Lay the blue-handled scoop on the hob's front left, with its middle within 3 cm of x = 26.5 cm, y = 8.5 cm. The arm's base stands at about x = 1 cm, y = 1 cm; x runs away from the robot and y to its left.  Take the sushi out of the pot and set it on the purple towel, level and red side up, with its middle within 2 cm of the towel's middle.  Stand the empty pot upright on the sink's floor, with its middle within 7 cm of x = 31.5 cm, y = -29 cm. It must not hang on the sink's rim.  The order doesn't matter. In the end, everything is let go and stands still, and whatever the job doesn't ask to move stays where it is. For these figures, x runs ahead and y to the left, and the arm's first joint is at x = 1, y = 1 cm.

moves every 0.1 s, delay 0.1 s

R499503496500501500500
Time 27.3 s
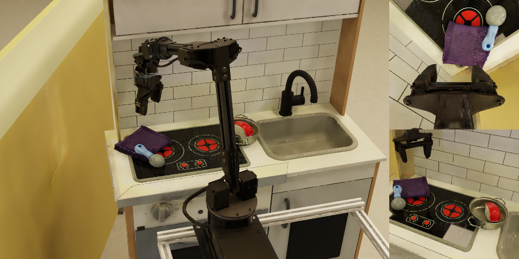C533 R476672535486597520449510414056

R497515481499504499500
R496523470501507499500
R498530457501507499500
R497528453502505500500
R499524456501503500500
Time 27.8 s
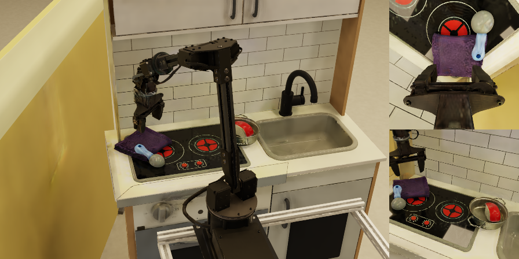C533 R477681526488596526437513423056

R499514469500501500500
R500506483
R500502491
R500501493
R500501493
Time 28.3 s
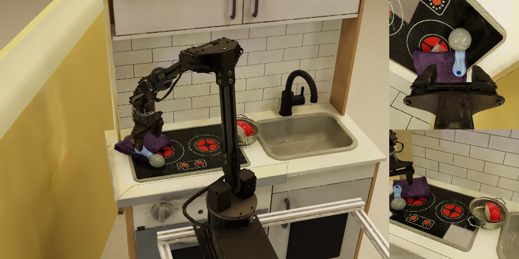C533 R476685518489595528435514426056

R501502494
R501502494
R500501496
R500500497
R500501498
hold
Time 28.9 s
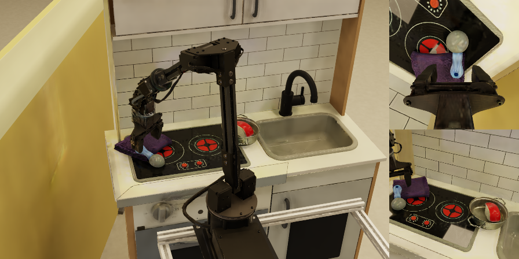C533 R476686516489596527435514425056

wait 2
R501513502499501500494
R503524505499502499494
R503518504499501499490
R504518501498500498493
R501516503
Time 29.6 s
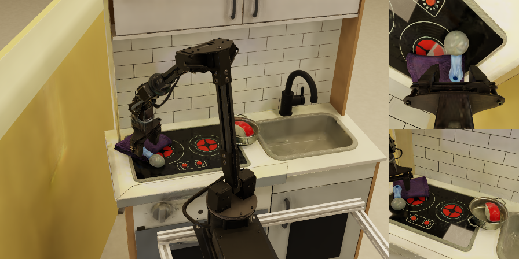C533 R475690518488595528435514425047

R502514502
R502510501
R502505501499500499494
R502504501499501500494
R502503502500501500488
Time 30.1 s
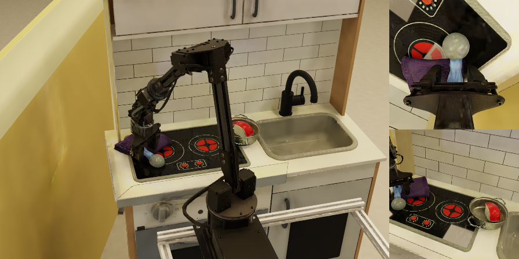C533 R475694518488595528436513425042

R502503501500500499488
R502502501499500499488
R502502501499500499488
R501502500500501500488
R501501501500501500488
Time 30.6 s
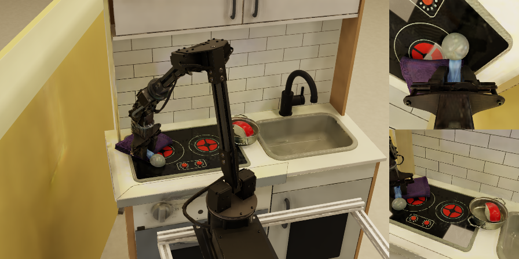C533 R475694518488595528436514425023

R501501501500500500494
R501501500500500500494
R499484497500499500494
R498468493500499501504
R498476494
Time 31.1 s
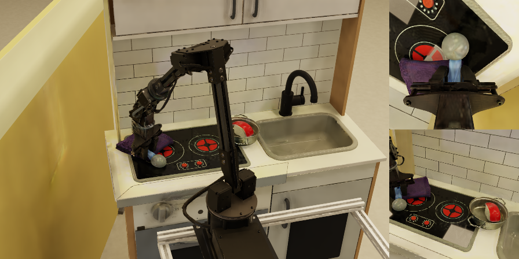C533 R476693517490596526436514425022

R496486500502498502500
R497495499
R498497499
R498497498
R498496499
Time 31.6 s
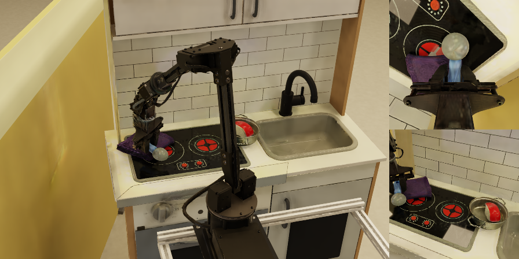C533 R477689517490596526436514424022

R499497499
hold
hold
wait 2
R514502495500502499508
R528504489499504497500
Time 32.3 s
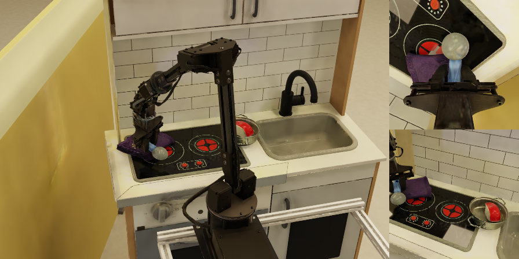C533 R477688516489596526436514424023

R523503492499503498500
R515506497496508495500
R514511497493513491500
R509518497493511491500
R503524499495506493500
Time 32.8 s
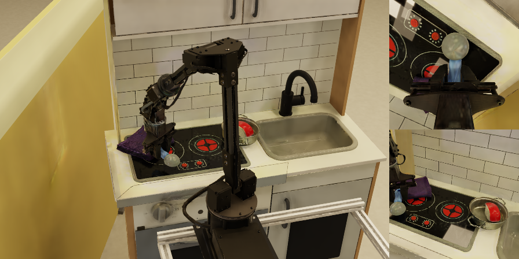C533 R486690511499598520428513432023

R501518500497503496500
R502512499
R501505500500500499514
R501503501500500499514
R501503501501500499509
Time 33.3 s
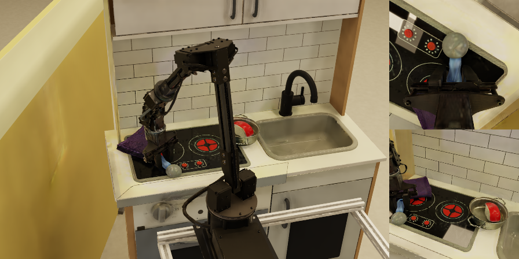C533 R487696510505599515425513435035

R501503501
R502503501
R501503501
R500491501
R499480500500500501500
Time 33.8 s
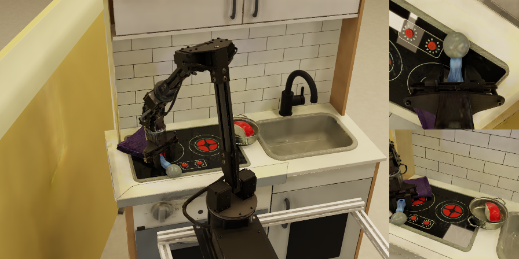C533 R487696510506599515425514435035

R499469501
R498461503
R497474502
R497489501
R499497500
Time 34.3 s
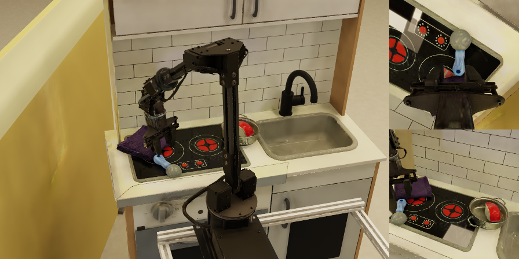C533 R488686511507599516426515435035

R500497500
R499497499
R499498500
hold
hold
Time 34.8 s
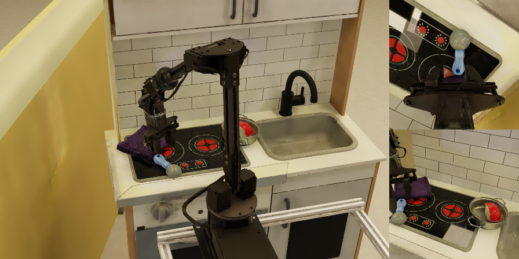C533 R487685511506599516426515434035

R501499503
R507499511499500500500
R516499523498501500500
R528501533496503500500
R539502540496505501500
R550505542495506501500
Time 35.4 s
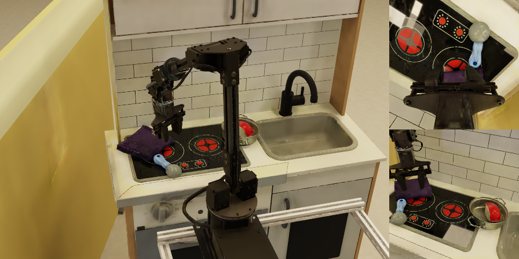C533 R493682520504599515428513432035

R560506541495506502500
R567507538496506502500
R570507531497506503500
R567508522497506503500
R561508515497506503500
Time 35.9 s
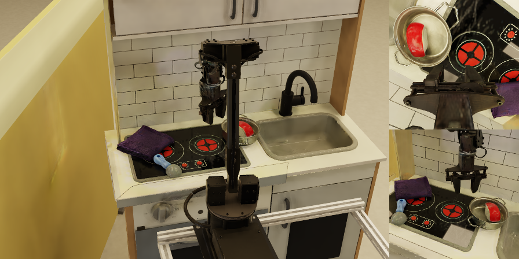C533 R521683538500600510426507433035

R549507509498505502500
R532506504499503501500
R515505500
R505505498
R501504499
